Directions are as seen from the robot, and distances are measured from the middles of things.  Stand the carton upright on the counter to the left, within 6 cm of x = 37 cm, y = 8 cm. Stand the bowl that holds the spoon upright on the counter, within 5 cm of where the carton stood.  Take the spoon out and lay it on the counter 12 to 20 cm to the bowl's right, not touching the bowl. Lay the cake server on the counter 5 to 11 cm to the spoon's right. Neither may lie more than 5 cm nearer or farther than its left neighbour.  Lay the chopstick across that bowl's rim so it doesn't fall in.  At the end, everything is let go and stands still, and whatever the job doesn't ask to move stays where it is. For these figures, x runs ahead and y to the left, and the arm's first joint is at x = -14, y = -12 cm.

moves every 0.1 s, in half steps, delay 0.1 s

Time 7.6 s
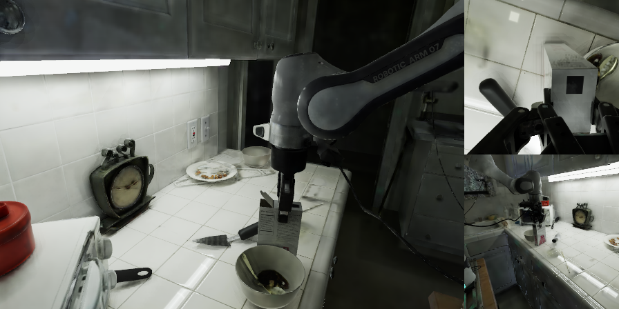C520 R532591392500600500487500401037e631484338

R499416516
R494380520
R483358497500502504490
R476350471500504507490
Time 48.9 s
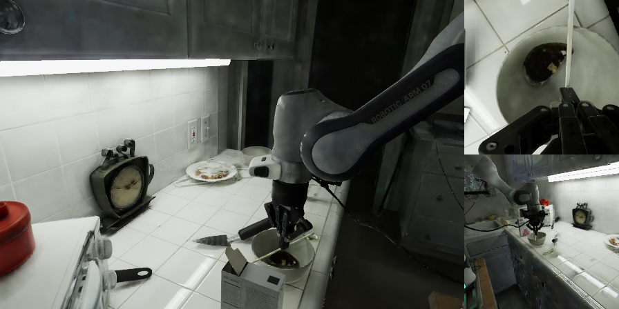C520 R533607386500600499556500417003e627485339

hold
hold
hold
hold
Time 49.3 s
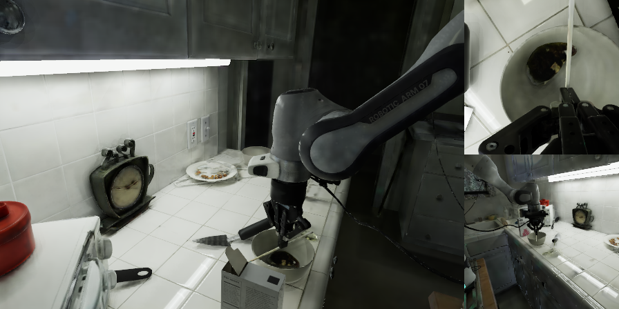C520 R532607387500600500556500417003e626485340

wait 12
R500498500500500500519
R500498500502500501519
R500498500502500501517
R500498500502500501508
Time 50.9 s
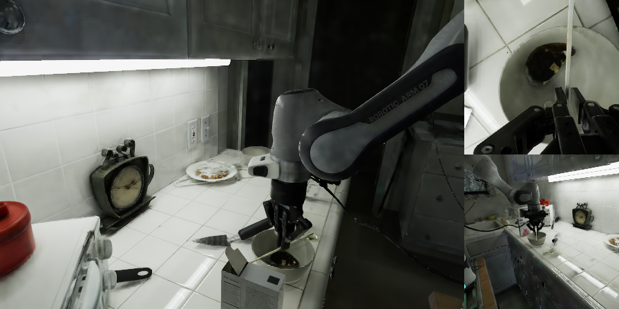C520 R532607387500600500556500417017e626485340

hold
hold
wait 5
R501480498
R501464498
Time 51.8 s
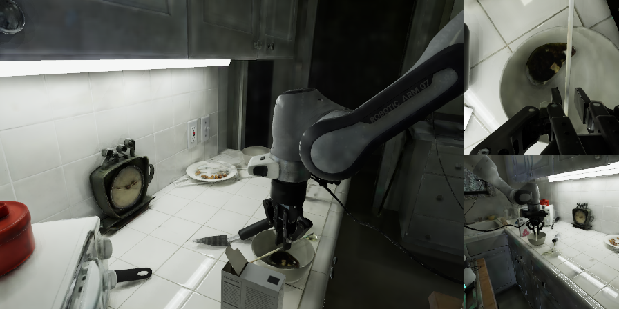C520 R532606387500600500556500417021e627485339

R495444516498504499500
R492428531497508498500
R479448567495516497511
R469474601493524496511
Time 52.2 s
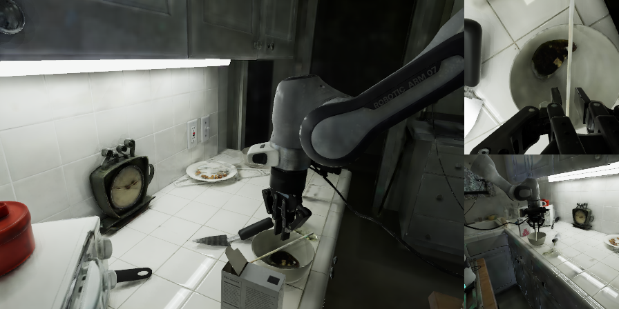C520 R531599389499600501554502416022e628484339

R461504622492528495517
R452526633488530493508
R446536622488528493513
R445538610487526494505
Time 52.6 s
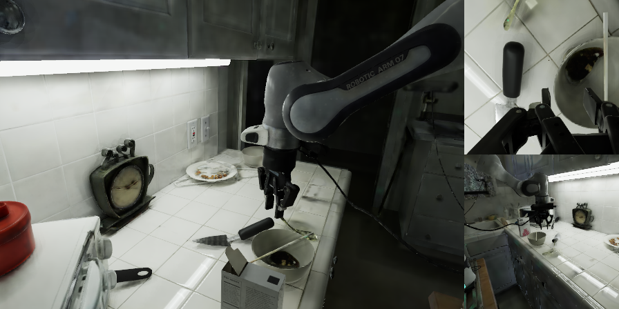C520 R528595405499600501543501410041e623487344

R450532582487522494507
R456524562488516497500
R468516536489510498500
R477512518488506500500
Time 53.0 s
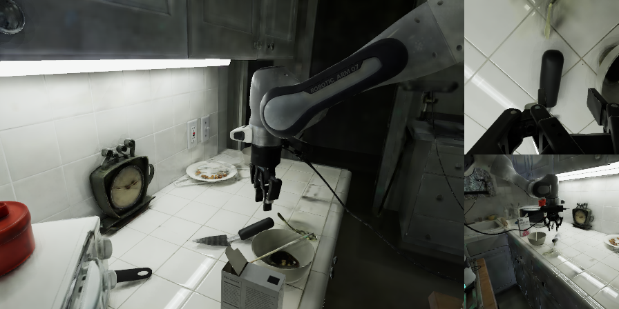C520 R523598418502600500534499406049e614492352

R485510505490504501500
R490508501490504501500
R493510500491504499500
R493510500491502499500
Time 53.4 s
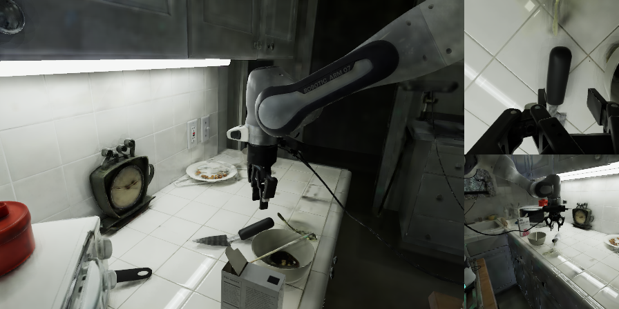C520 R521598419502600499532498405049e612494353

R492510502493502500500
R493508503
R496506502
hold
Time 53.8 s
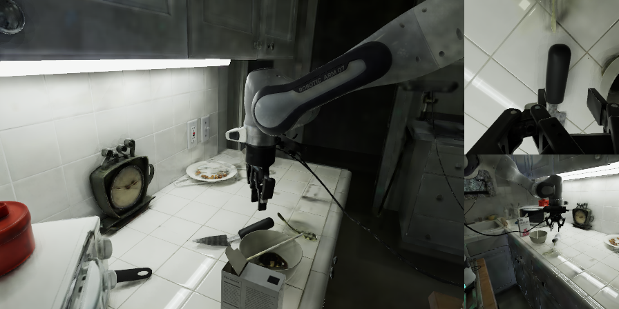C520 R520600419502600496530495405049e611495355

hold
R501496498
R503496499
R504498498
